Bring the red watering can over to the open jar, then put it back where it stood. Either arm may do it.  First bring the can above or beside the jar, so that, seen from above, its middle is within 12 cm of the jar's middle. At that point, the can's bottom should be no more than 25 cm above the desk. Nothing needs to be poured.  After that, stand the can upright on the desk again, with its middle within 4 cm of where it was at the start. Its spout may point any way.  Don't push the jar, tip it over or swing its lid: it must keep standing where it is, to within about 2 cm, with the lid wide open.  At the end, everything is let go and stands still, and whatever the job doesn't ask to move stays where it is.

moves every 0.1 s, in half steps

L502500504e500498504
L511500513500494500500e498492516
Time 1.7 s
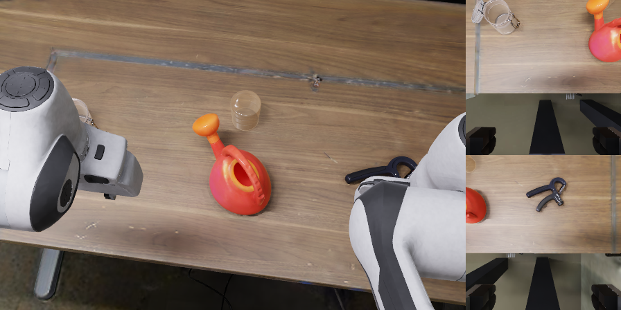C565 R569704319502600501599498487078e554620204 L443706333499600498599501486078e430620219

L525502528500486500500e498486536
L543506546500478500500e497476563
L563514564498470500500e498466593
L583524580496464500500e503460624
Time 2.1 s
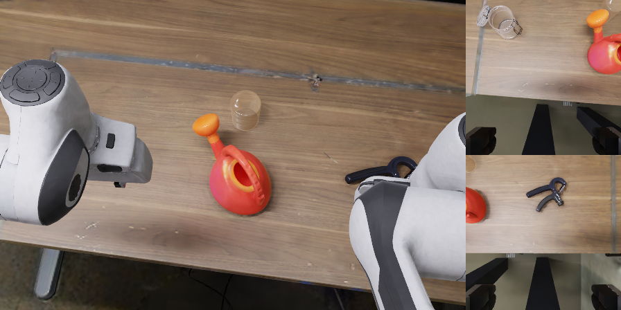C565 R569704319502600501599498487078e554620204 L448705337499600502600501496078e429619223

L600534594494460501500e512458652
L613546601494456501500e524462668
L626558603494452501500e537470679
L635568600494450501500e549480680
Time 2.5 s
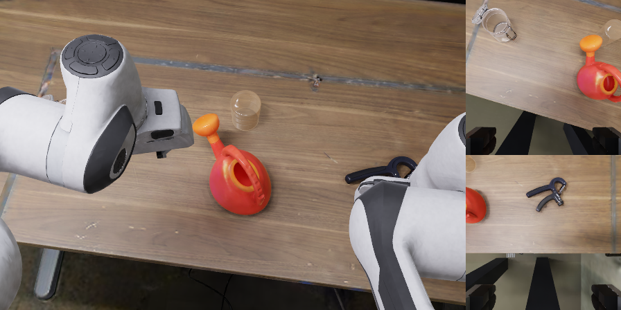C565 R569704319502600501599498487078e554620204 L463709349500600502598500518078e431614241

L641576594494450499500e559492677
L644582585494450499500e568504668
L640584574494452499500e575516655
L633586562494454499500e575524639
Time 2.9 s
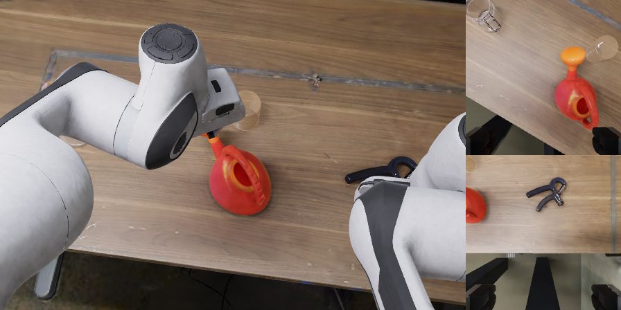C565 R569704319502600501599498487078e554620204 L483719359499600502591500541078e439614261

L622582552496458498500e573530619
L607576541496464498500e565530600
L586564531496470498500e555528579
L559546522496478498500e542522556
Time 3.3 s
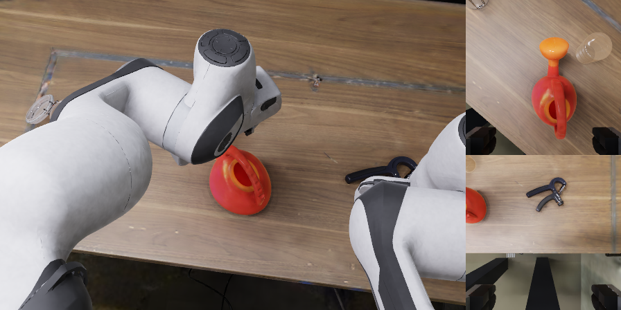C565 R569704319502600501599498487078e554620204 L498727363499600501584500554078e446617274

L532528517498486498500e526516535
L514516515498490498500
L505510510498494498500
L503508508498494498500
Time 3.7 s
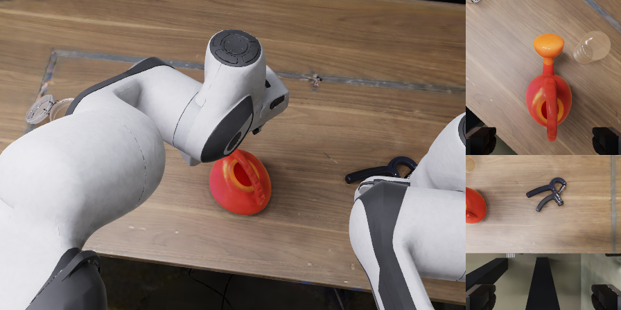C565 R569704319502600501599498487078e554620204 L501730365499600501582500557078e449618277

L505510506498494498500
L505510506498494498500
L505510506
L504510504
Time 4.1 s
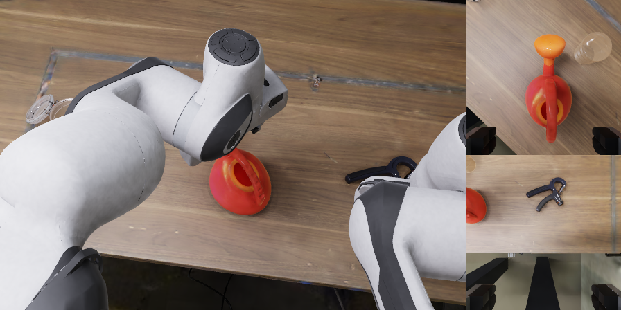C565 R569704319502600501599498487078e554620204 L501730365500600500581500559078e449619277

L506508503
L506504501
hold
hold
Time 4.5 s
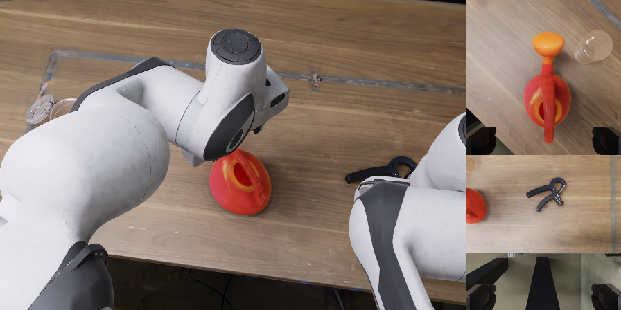C565 R569704319502600501599498487078e554620204 L502731366500600500580500559078e450619278

hold
L496498498
L496498498
L498498498
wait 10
L504520500
L508542503
L510566503
L510582503
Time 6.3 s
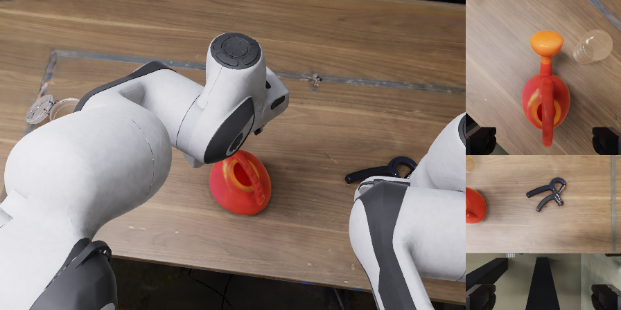C565 R569704320502600501599498487078e554620204 L502734366501600501581499559078e451620280

L510578503
L508572503
L506560503
L506548503
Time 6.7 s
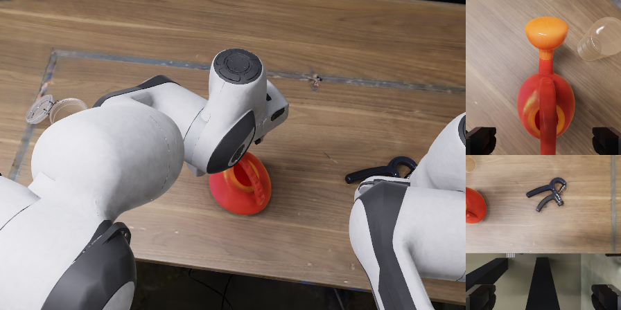C565 R569704320502600501599498487078e554620204 L503744366500600500581500559078e454623284

L506540503
L506534503
L506532503
L506532501
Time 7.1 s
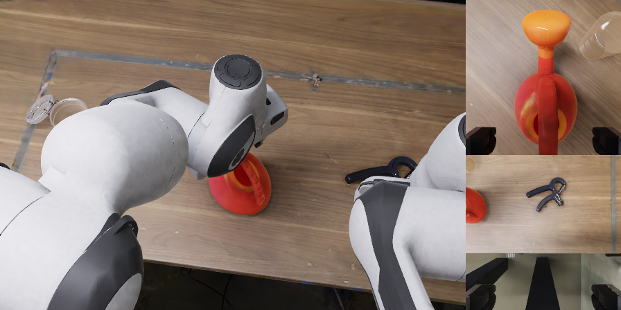C565 R569704320502600501599498487078e554620204 L503747366500600500581500559078e455624286

L506532501
L506534501
L506528501498500500494
L506524501498500500494
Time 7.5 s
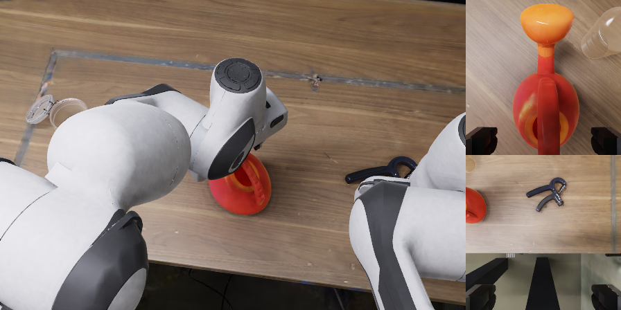C565 R569704320502600501599498487078e554620204 L503749366500600500581500559071e456625288

L506518501498500500489
L506514503500500500489
L506514503500500500489
L506514503500500500489
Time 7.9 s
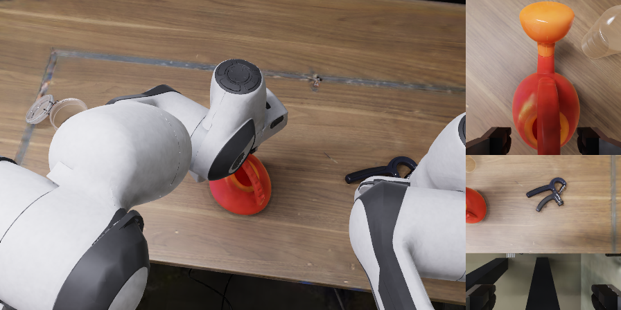C565 R569704320502600501599498487078e554620204 L503750366500600500581500559052e456625288

L504514502498500500494
L504510504498500500489
L502506504500500500489
L503500506500500500489
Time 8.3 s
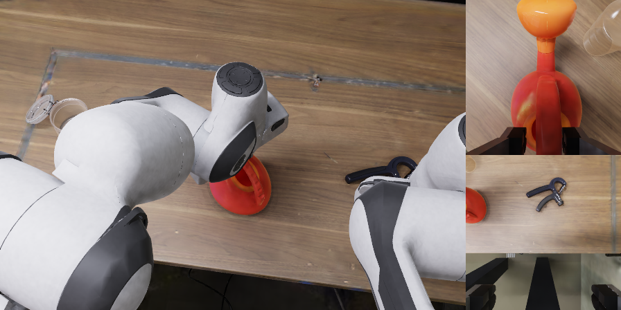C565 R569704320502600501599498487078e554620204 L503752366500600500581500559029e457626289

L503498506500500500489
L500496504500500500489
L500498502500500500489
L498498500500500500491
